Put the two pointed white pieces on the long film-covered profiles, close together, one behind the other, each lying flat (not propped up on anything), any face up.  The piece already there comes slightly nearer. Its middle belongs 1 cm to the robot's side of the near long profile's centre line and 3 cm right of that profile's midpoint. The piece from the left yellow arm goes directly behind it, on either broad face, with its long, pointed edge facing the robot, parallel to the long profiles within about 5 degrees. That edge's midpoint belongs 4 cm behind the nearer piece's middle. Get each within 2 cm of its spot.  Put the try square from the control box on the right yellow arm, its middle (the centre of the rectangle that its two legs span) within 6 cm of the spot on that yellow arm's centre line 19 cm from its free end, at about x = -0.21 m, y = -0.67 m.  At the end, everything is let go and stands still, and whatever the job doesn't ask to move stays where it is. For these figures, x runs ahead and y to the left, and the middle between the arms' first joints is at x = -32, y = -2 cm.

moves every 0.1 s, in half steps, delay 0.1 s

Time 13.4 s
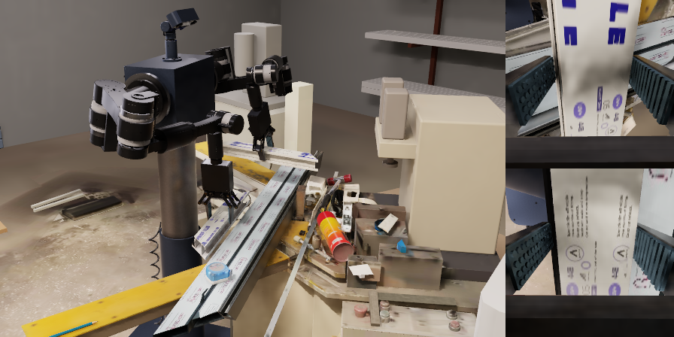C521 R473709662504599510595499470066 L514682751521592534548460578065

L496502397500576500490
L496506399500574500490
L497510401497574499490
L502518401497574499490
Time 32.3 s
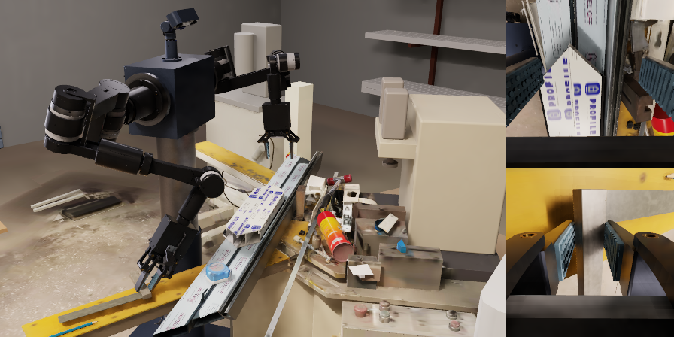C521 R424716571449584483426447458027 L525680730509600498595490471081

hold
hold
R500500500500500500515
R500500500500500500515
R500500500500500500515
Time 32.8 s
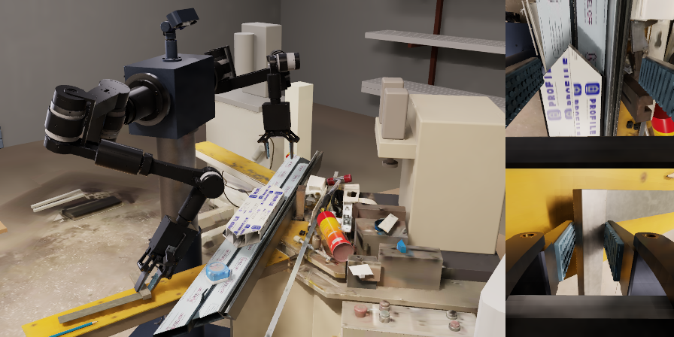C521 R424716571449584483426447458031 L525680730509600498595490471081

R500500500500500500507
R500500500
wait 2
R510478503
R519456506
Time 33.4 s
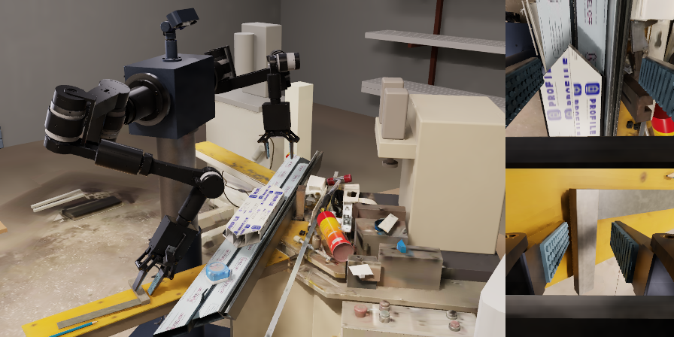C521 R424716571449584483426446459040 L525680730509600498595490471081

R531444503500500500507
R540438500500500500507
R552432491500500500520
R562428483499500498517
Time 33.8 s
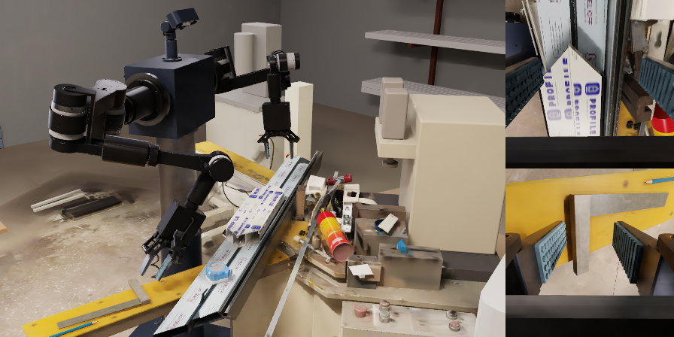C521 R431703571448584483427446459046 L525680730509600498595490471081

R556440485499500498521
R546452487500500500513
R525476493500500500508
R507494497
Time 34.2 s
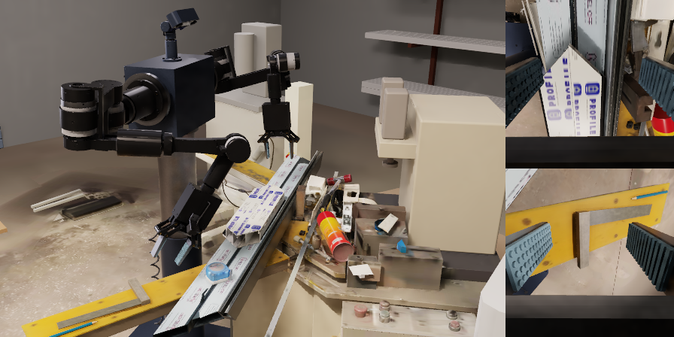C521 R441692568448584483426446459068 L525680730509600498595490471081

R500500500
hold
hold
hold
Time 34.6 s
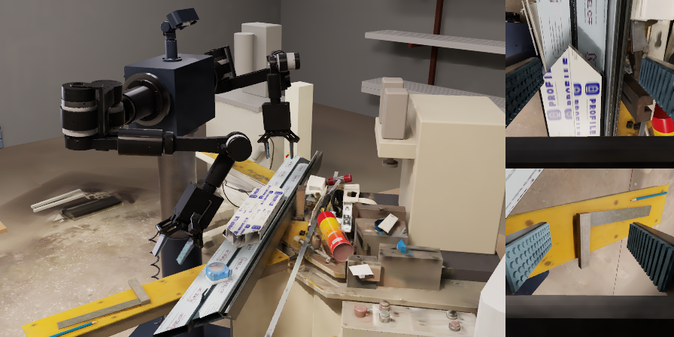C521 R442691568448584483426446459068 L525680730509600498595490471081

hold
hold
hold
hold
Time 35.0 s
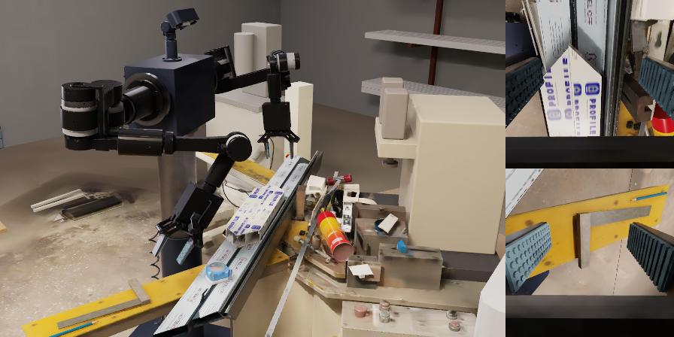C521 R442691568448584482426446459068 L525680730509600498595490471081

hold
hold
hold
hold
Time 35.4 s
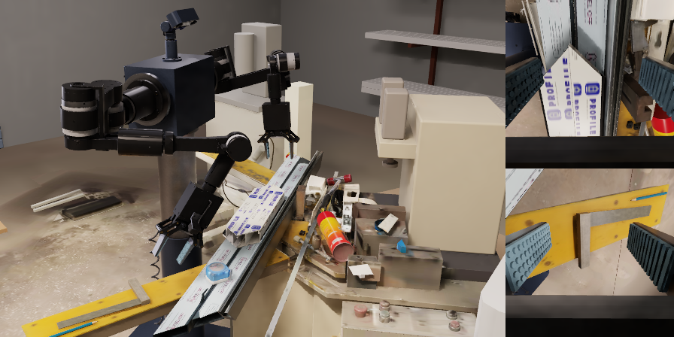C521 R442691568448584482426446459068 L525680730509600498595490471081

done
